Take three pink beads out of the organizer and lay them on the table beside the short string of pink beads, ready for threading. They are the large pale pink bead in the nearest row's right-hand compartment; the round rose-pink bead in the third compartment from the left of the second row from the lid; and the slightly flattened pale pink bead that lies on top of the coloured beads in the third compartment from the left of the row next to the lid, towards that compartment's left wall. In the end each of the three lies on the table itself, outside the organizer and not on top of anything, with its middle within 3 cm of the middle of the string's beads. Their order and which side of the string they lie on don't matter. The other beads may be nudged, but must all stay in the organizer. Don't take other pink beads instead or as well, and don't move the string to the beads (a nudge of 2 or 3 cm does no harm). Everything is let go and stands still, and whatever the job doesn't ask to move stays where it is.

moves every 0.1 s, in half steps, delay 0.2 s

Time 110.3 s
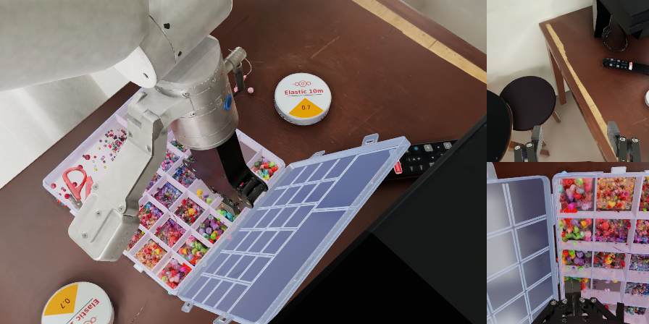C563 R498636307517598488423521561000e448519270 L557568401537558428410502455070e463562467

R500508502
R500508502e498516498
R500508502e498516498
R500500500
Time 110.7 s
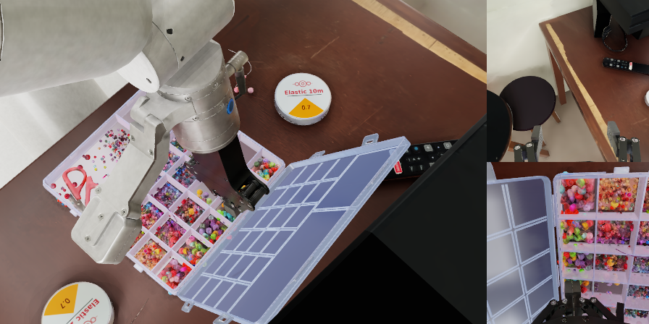C563 R498637307517598487423521560000e448519270 L557568401537558428410502455070e463562467

hold
hold
hold
hold
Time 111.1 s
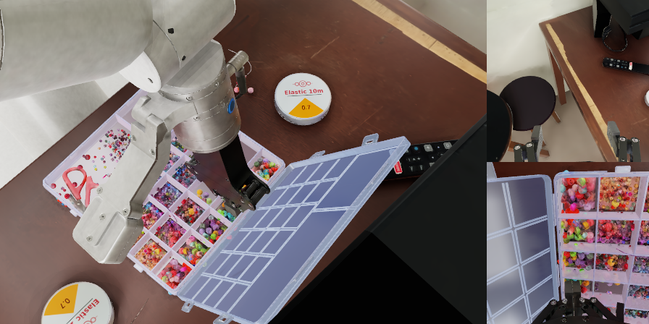C563 R498637307516598488423521560000e448520270 L557568401537558428410502455070e463562467

hold
R500500500498500500500
R498500500
hold
R498500504
R496500503
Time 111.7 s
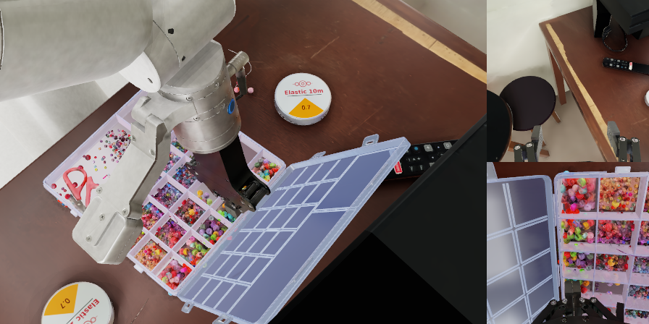C563 R498637306517598487423521561000e448520270 L557568401537558428410502455070e463562467

R496502503
R496504503
R496506503
R496506503
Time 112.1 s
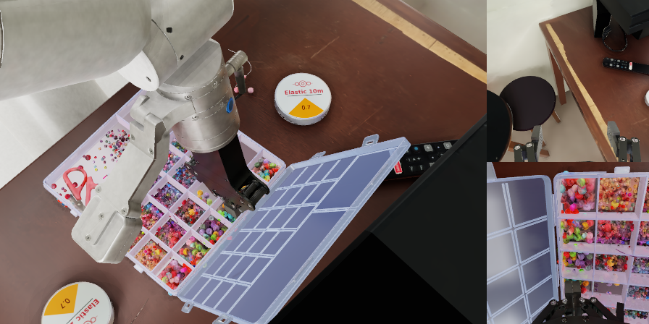C563 R498637307517598487423522560000e448520270 L557568401537558428410502455070e463562467

R493504505
R493504505
R493504505
R493502505
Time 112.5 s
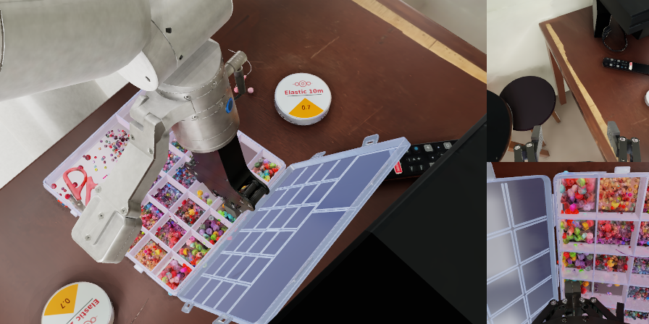C563 R498637307517598486423522560000e448521270 L557568401537558428410502455070e463562467

R493502505
R493502505
R500500500
hold
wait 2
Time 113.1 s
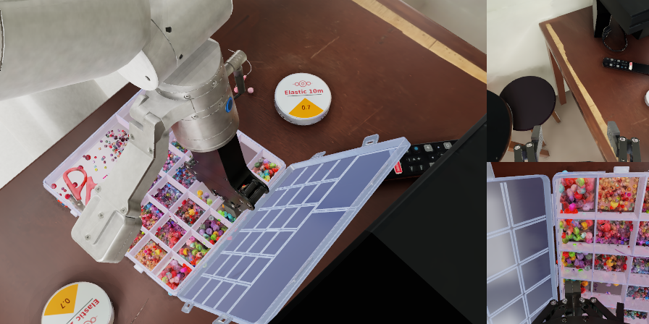C563 R498637307517598487423521560000e448521270 L557568401537558428410502455070e463562467

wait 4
R500496500498502498500
R500492500
R498486504504500502500
R498480504507500507500
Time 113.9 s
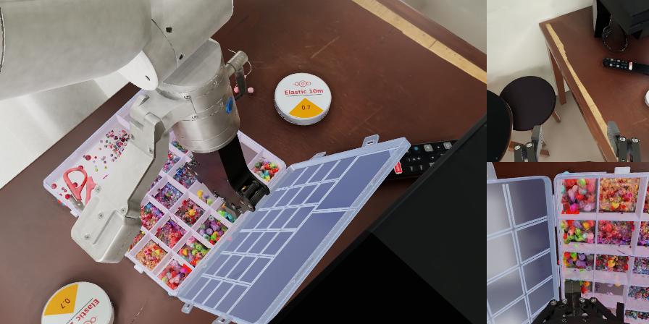C563 R498637306517597486424522561000e448520270 L557568401537558428410502455070e463562467

R500478502
R500478502
R496486503
R500494504
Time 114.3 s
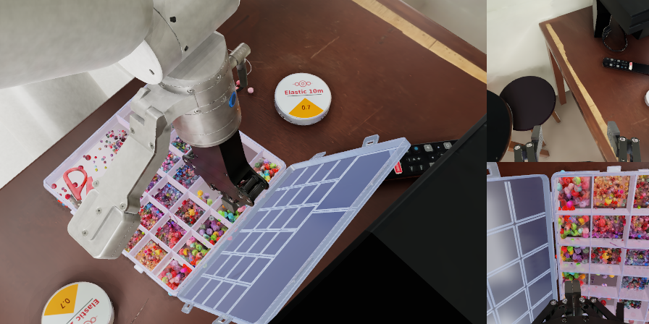C563 R497634307514598489423518561000e448518269 L557568401537558428410502455070e463562467

hold
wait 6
R498500500507544495500
R498500500513588490500
R494504501518606488500
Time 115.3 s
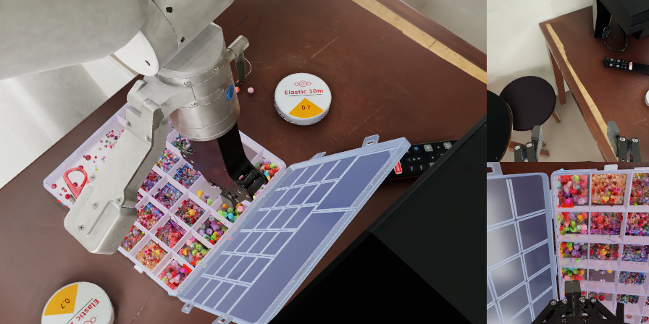C563 R497632308515598488427519566000e446519268 L557568401537558428410502455070e463562467

R498504500518610488500e480534485
R498504498518610488500e483524490
R501502494514606488500
R498502498516604488500
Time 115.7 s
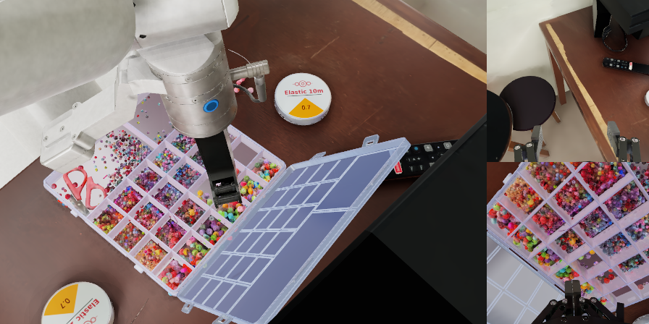C563 R497632308515598489502511599000e440529264 L557568401537558428410502455070e463562467

R496504503518602488500
R496506502512560501500e502502502
R498506502510518515500e525476513
R513498492505500513500
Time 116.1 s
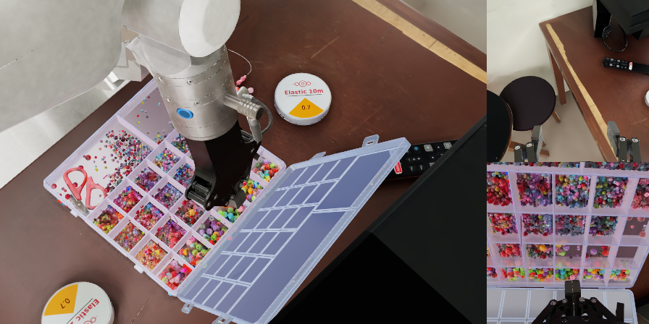C563 R497633308514598489560501580000e437534262 L557568401537558428410502455070e463562467

R513498492505500513500
R508502497506500517500
R510502497505502513500e530476520
R506502501e522476515
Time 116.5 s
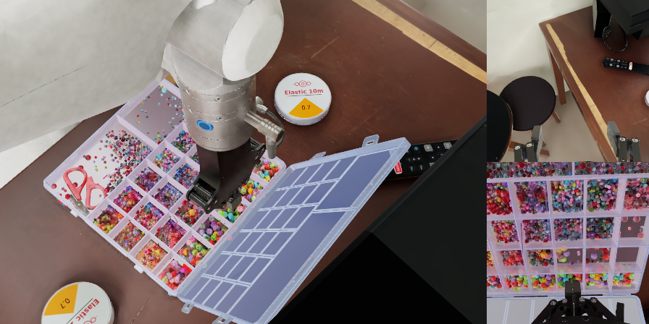C563 R497633307500600495562504578000e441531264 L557568401537558428410502455070e463562467

R509496493
R504498497
hold
hold
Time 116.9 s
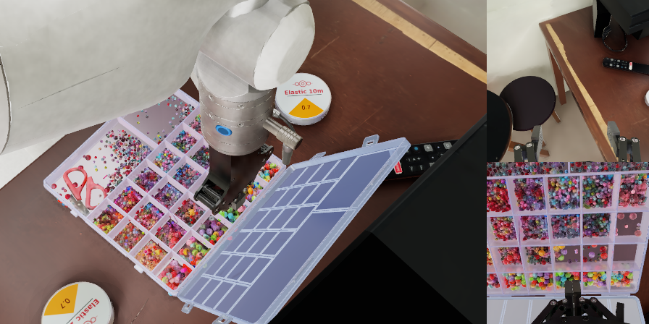C563 R497633308498600496563505578000e444529266 L557568401537558428410502455070e463562467

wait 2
R502502500
R502504498
R502506498
R500508500e511484509
R498508500e513480510
R502504496
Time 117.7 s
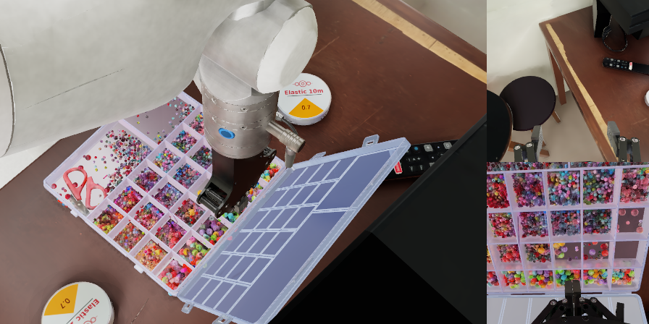C563 R498634307498600496563504577000e444529266 L557568401537558428410502455070e463562467

R502504498
R500506500
R500506500
R500508500
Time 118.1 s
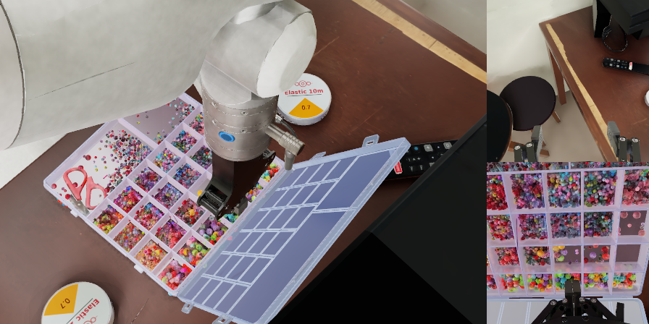C563 R498635307498600496563505578000e446527268 L557568401537558428410502455070e463562467

R500506502e507492507
R498506502e507492507
R500502498
R500504498
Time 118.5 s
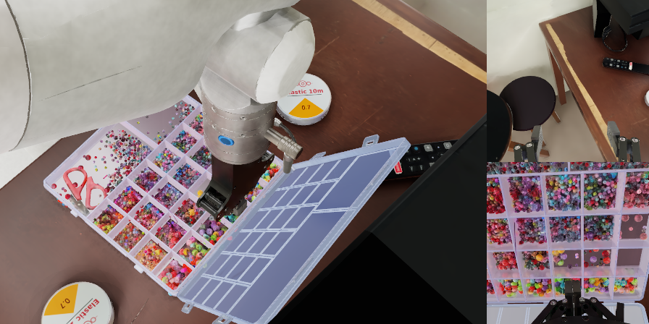C563 R498637307498600496563505578000e447526268 L557568401537558428410502455070e463562467

hold
hold
hold
R500504502
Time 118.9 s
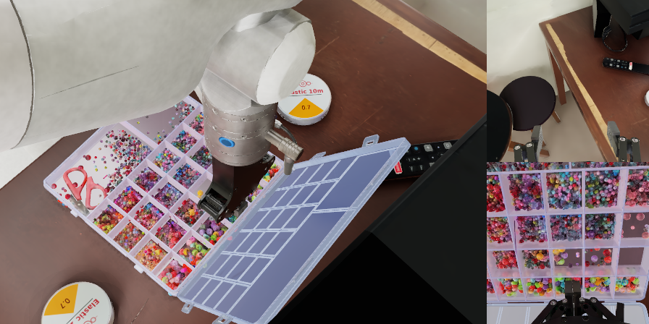C563 R498637307498600496563505578000e447526268 L557568401537558428410502455070e463562467

hold
hold
R500500500
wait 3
R498500500
R498500498502498502500
R496500498
R497500496
R495500495
R493500495
R493500495
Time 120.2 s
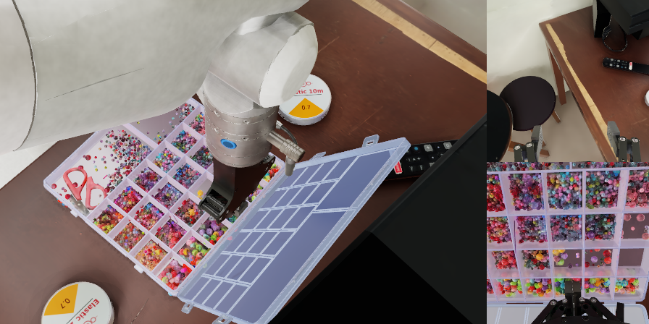C563 R498637307497600496562504578000e447526268 L557568401537558428410502455070e463562467

R493500495
R493500495
R493500493
R495500495
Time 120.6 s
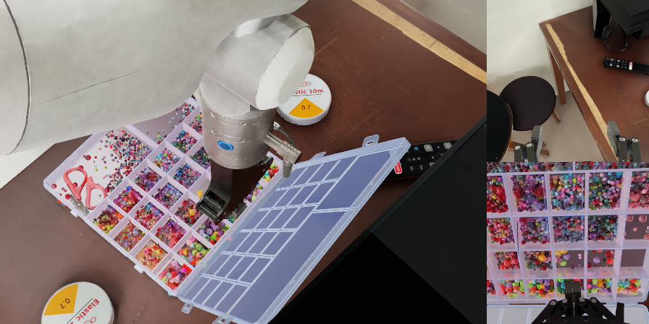C563 R497637307497600497562504578000e446526268 L557568401537558428410502455070e463562467

R497500496
R497500496
R497500496
R500500500
R500500500
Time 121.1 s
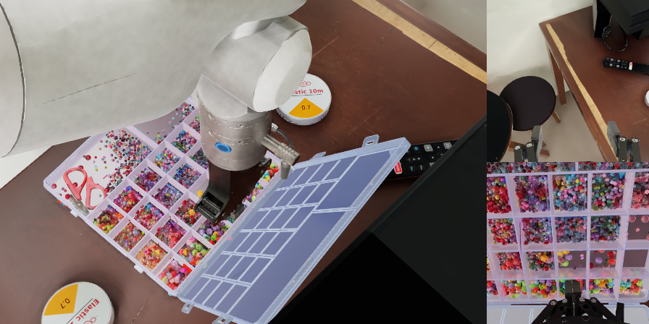C563 R497637306497600497562504578000e446526268 L557568401537558428410502455070e463562467

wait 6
R500496500
R500494500
R504492502505500495500
R505492505509500491500
R504494502507500493514
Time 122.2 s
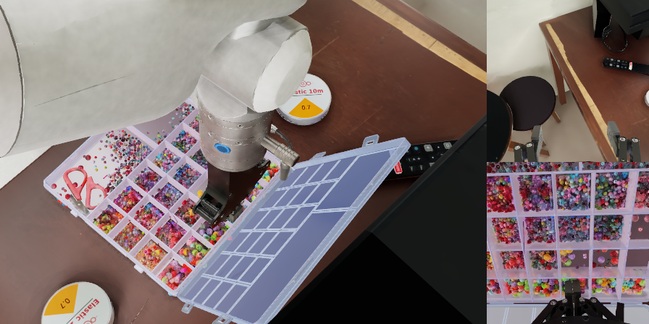C563 R497637306498600497562504578000e445526267 L557568401537558428410502455070e463562467

R504494502502500498510
R504496502502500498508
R504496500
R504496500
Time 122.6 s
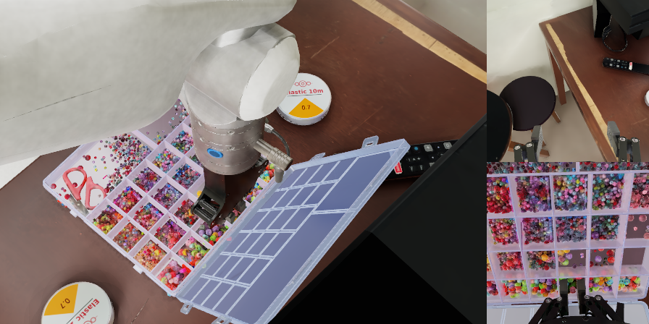C563 R497636306500600500562500578010e444525266 L557568401537558428410502455070e463562467

R502496502
hold
hold
hold
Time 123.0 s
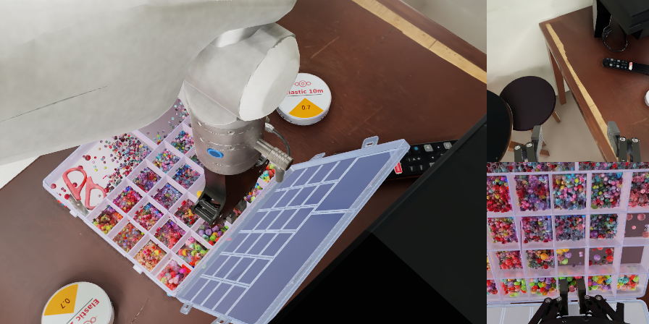C563 R497636306500600500562499578010e443525266 L557568401537558428410502455070e463562467

hold
R502502500
R502504498
R502506498
R500506498
R500508500
R498508500
R498508500
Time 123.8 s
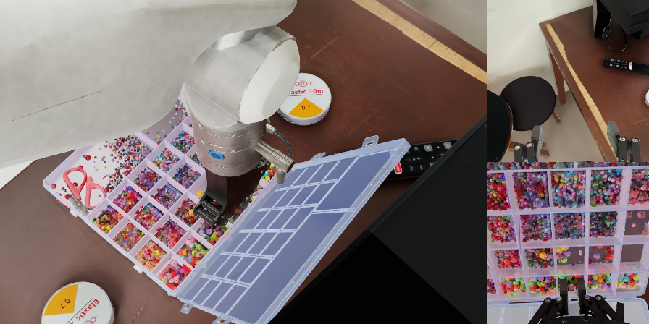C563 R498636306501600501562499578010e443526265 L557568401537558428410502455070e463562467

R498508500
R500508500
R500506500
R500504500
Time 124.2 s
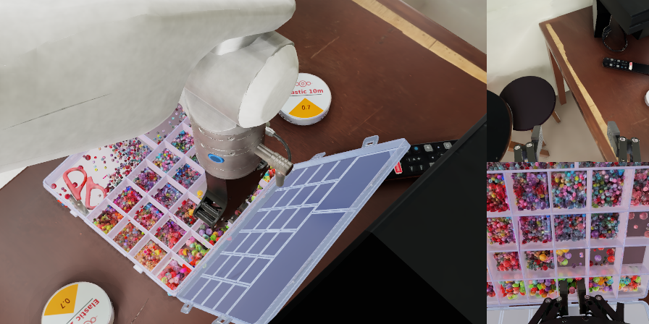C563 R498637306501600501562499578010e443526266 L557568401537558428410502455070e463562467

hold
R498504500
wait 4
R498504500
R498504502
R498504502500500502490
R498504500500500502491
R496502500
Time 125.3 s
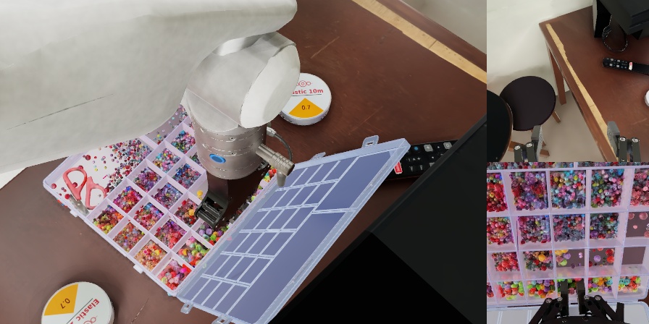C563 R498638306501600501562499578005e444526266 L557568401537558428410502455070e463562467

R496502500
R496502500
R496496500
R496488500
R496478502
R500470500
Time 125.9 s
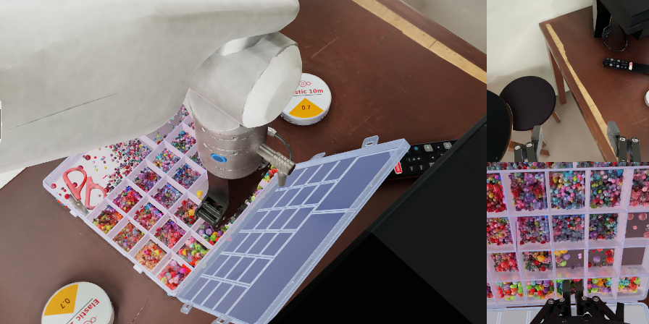C563 R497638306500600501562499578005e444526266 L557568401537558428410502455070e463562467

R505464509493490491496
R508460517486478482496
R504472517492482487496
R501488508498492496496
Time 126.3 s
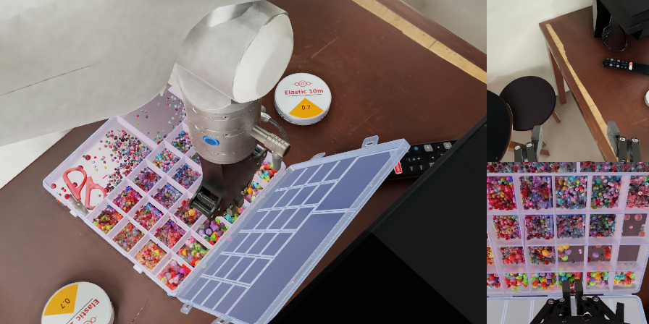C563 R497632308506600496557501582005e443523265 L557568401537558428410502455070e463562467

R504496500
R504496502
R504496500
R504496500
R502496502
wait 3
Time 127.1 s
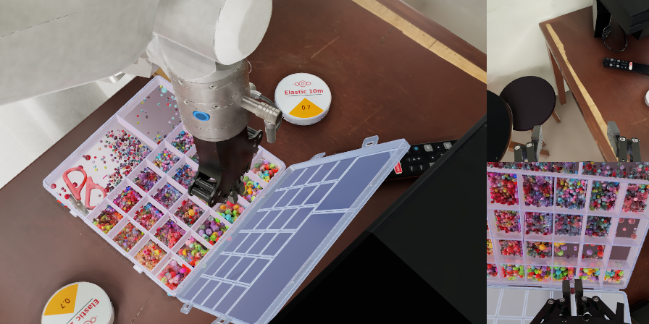C563 R497630309507600495554500584005e443520266 L557568401537558428410502455070e463562467

hold
R505500507500496500496e504502502
R515500522502482496496e509504507
R527502548505464491496e516508514
R530502572505448489496e524512519
R527502596507436491496e531516526
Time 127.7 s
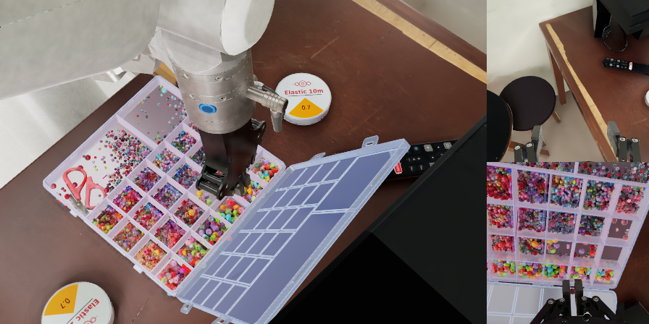C563 R500630313512599498542497591005e445521267 L557568401537558428410502455070e463562467

R517502609507426493496e536518533
R503502611505420495496e536518535
R485502607502418498496e536518539
R474504598498420502496e535520541
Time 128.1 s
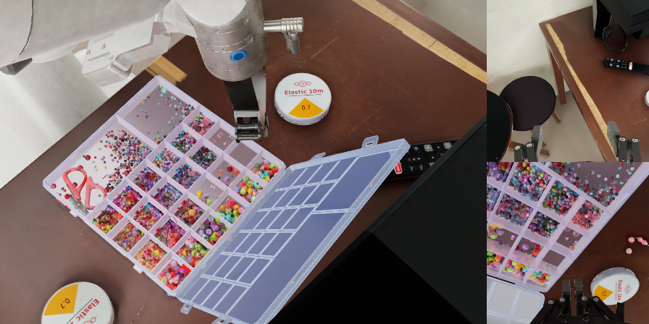C563 R504630333516598509490492599005e451524272 L557568401537558428410502455070e463562467

R468504581494426503496e533520540
R466504562491434505496e529518540
R469504543489444505496e524516535
R474504529487456505496e520514531
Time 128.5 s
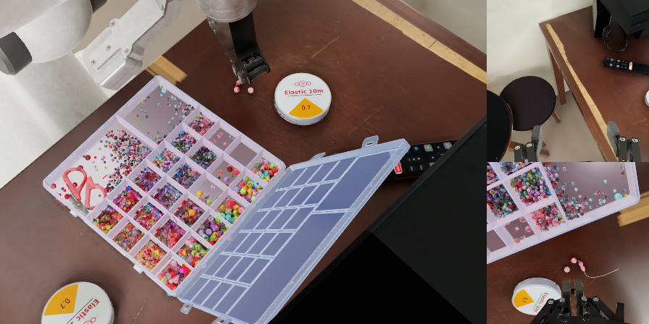C563 R498630349508599512440496580005e457527280 L557568401537558428410502455070e463562467

R481502520490468503496e515512526
R490500513494480501496e510508515
R495500505498492502496e503504506
hold
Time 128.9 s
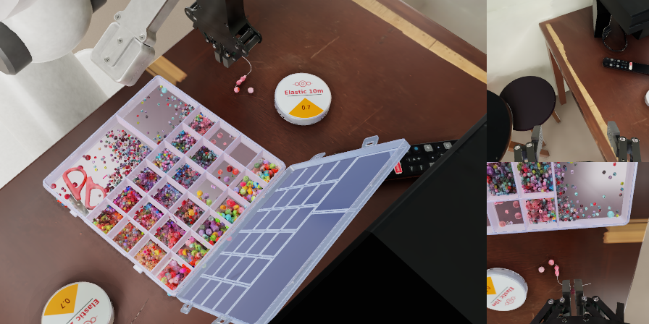C563 R495630352505600506423499564005e460529284 L557568401537558428410502455070e463562467

hold
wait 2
R502514500
R502524500
R500530500
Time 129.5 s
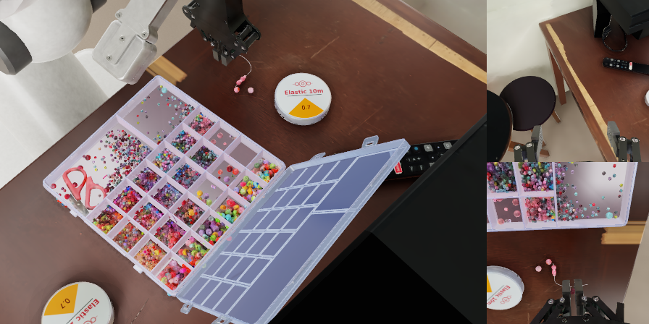C563 R495631353504600506422500562005e461530285 L557568401537558428410502455070e463562467

R500530500
R498530500
R498524502e503506508
R498520502e503504506
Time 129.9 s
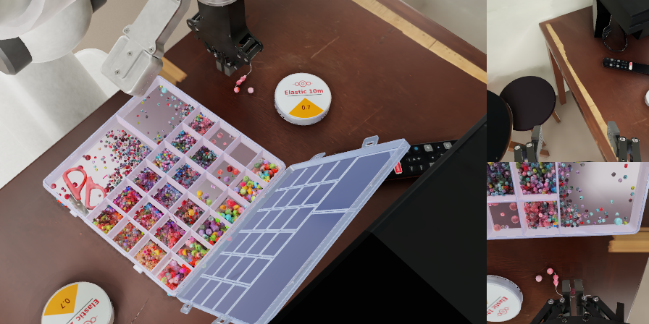C563 R495637352504600506422500562005e461533286 L557568401537558428410502455070e463562467

R500512500
R500508498
R500504500500502500514
hold
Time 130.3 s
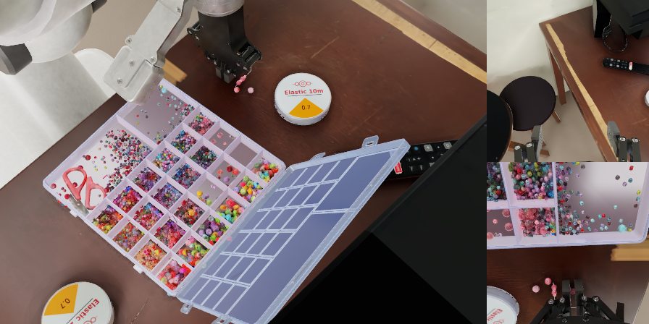C563 R495639353504600506422499562005e461534287 L557568401537558428410502455070e463562467

hold
R498502500500500500494
R498504500500500500492
R498502500500500500494
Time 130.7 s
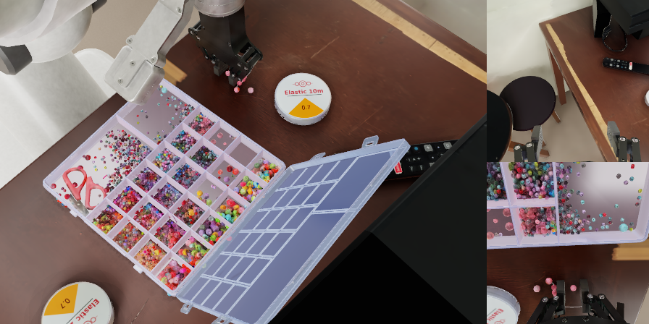C563 R495639353504600506422500563015e461534287 L557568401537558428410502455070e463562467

hold
hold
hold
hold
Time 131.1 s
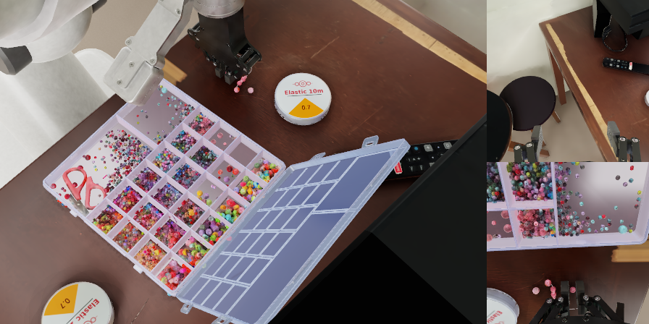C563 R495639353504600506422499563007e461534287 L557568401537558428410502455070e463562467

hold
R500498500
R500490500
R500482500
R502468498
R502458496
R502436496500500498540
R502420496500500498540
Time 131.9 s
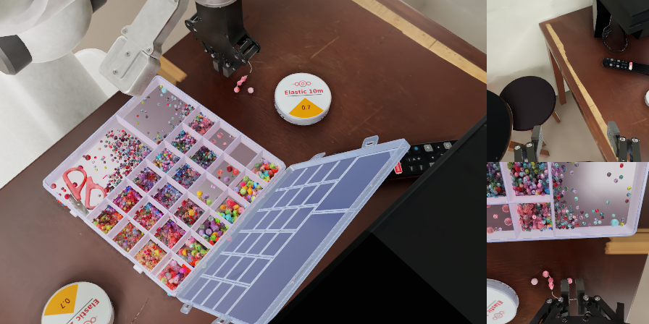C563 R494634353504600506422499563007e461530286 L557568401537558428410502455070e463562467

R507428495498500498540e498434496
R509446493498500498533e502438504
R507470495498498498521
R502488498500498500510
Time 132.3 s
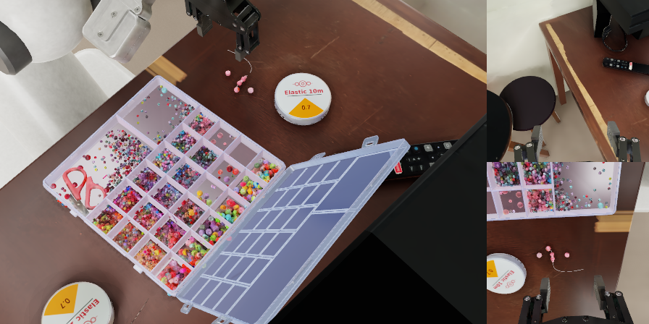C563 R494622353504600506422499563054e461523285 L557568401537558428410502455070e463562467

hold
hold
hold
hold
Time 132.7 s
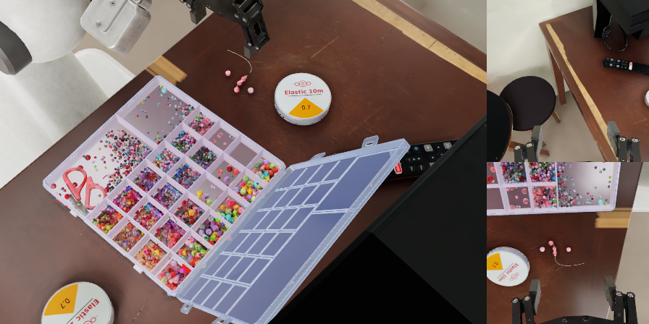C563 R494620353504600506422499562069e461519285 L557568401537558428410502455070e463562467

hold
hold
hold
hold
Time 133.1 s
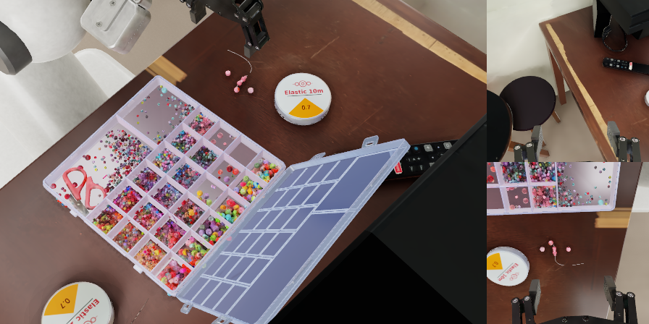C563 R494619353504600506422499562069e461519285 L557568401537558428410502455070e463562467

hold
hold
hold
hold
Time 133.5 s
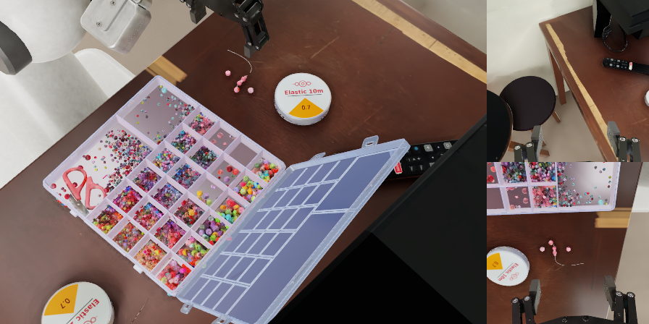C563 R494619353504600506422499562069e461519285 L557568401537558428410502455070e463562467

hold
hold
hold
hold
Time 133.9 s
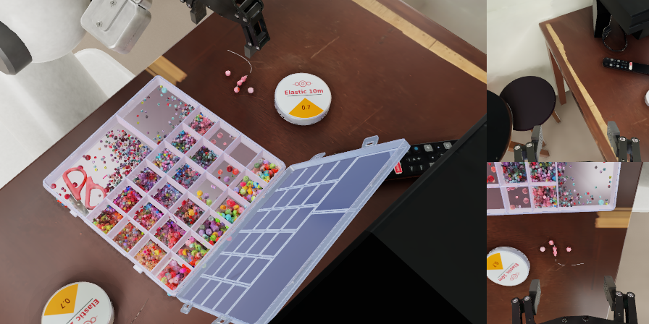C563 R494619353504600506422499562069e461519285 L557568401537558428410502455070e463562467

done
